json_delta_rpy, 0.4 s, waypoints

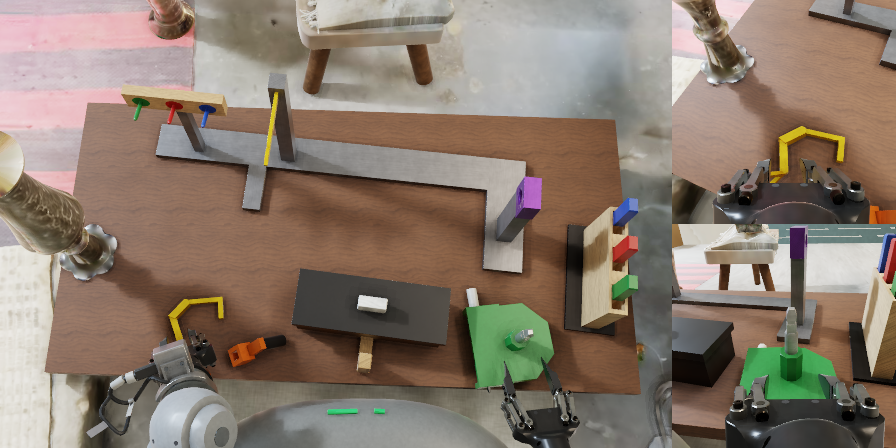R 270 -247 200, 89 14 -43, 15 -99 -1, 56. L 297 286 189, 48 29 -83, 40 -91 -9, 32. Camera 135 35 1289, 31 1 -95, 4 -100 0

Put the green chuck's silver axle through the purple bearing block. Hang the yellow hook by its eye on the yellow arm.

{"right": {"position": {"x": 35.7, "y": 7.4, "z": -16.0}, "rotation": {"roll": 0.1, "pitch": 0.0, "yaw": -0.3}, "grip": 0.47}, "left": {"position": {"x": 17.5, "y": 12.7, "z": -30.0}, "rotation": {"roll": 0.3, "pitch": -0.1, "yaw": 0.0}, "grip": 0.26}}
